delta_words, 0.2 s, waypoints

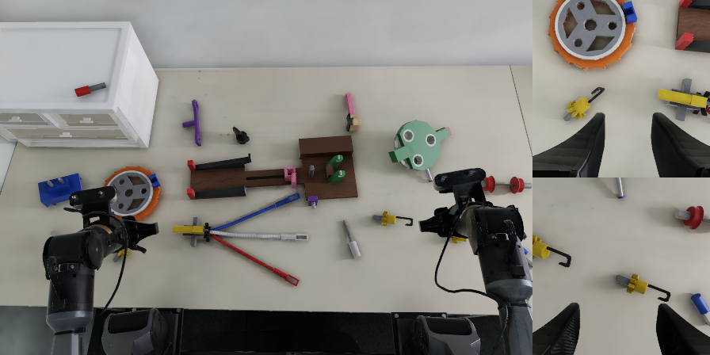R 349 782 222, 20 92 33, 97 -23 7, 51. L -315 767 204, -7 91 41, 99 0 15, 30. Camera 989, -4 93 37, 100 4 0

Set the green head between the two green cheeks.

R right 6 down 7 away 27 tipnear 2 ccw 10 tipright 8 open 1 L right 0 close 1
